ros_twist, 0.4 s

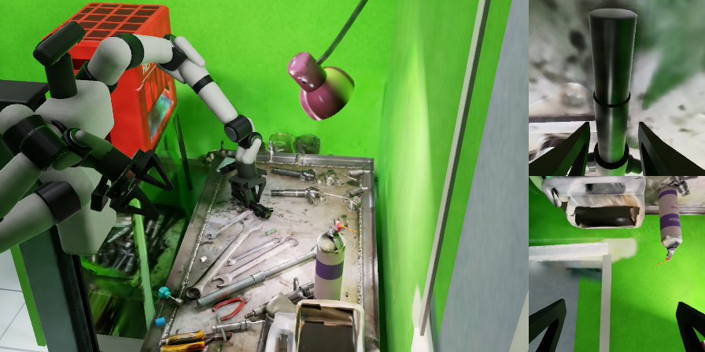R 278 -247 401, 77 1 -64, 0 100 1, 89. L 359 300 26, 15 -13 -98, 62 78 -1, 39. Camera 628 -1183 1077, -13 83 -54, 99 15 0

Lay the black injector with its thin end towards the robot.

right_twist: {linear: {x: 0.000, y: 0.000, z: 0.000}, angular: {x: 0.00, y: 0.00, z: 0.00}}
right_gripper: {position: 0.089}
left_twist: {linear: {x: 0.002, y: 0.000, z: 0.002}, angular: {x: 0.00, y: 0.00, z: 0.00}}
left_gripper: {position: 0.040}
